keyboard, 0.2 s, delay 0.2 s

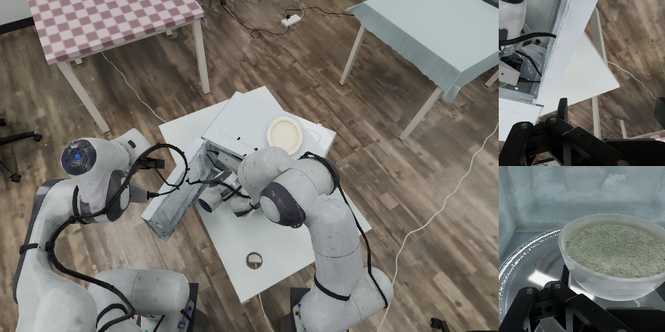R 32 1106 692, 51 28 81, 84 0 -54, 83. L -307 784 463, 4 88 48, -100 0 7, 88. Camera 1177, 1 86 50, 100 -2 0

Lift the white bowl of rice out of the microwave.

R> a15 r4 s23 x40
